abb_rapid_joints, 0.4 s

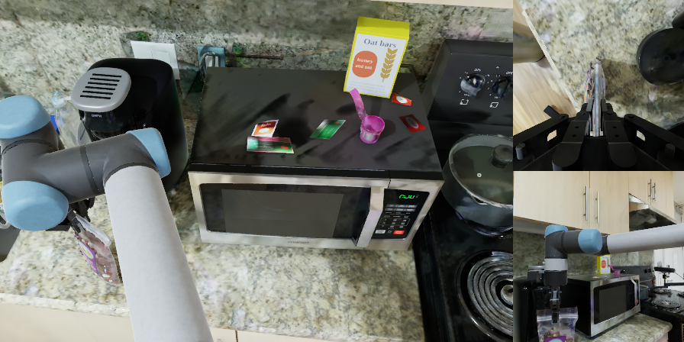R joints -174 -64 68 -94 -90 -36, 661 210 200, 1 1 -100, 68 -73 0, 7. Camera 141 -5 920, 60 -16 -78, -26 -97 0
MoveAbsJ [-173.6,-63.7,67.8,-94.3,-89.9,-36.4], vmax, fine, tool0;
g_MoveTo 7.5;

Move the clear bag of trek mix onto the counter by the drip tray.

MoveAbsJ [-173.6,-63.8,65.8,-92.0,-89.9,-36.2], vmax, fine, tool0;
g_MoveTo 57.2;
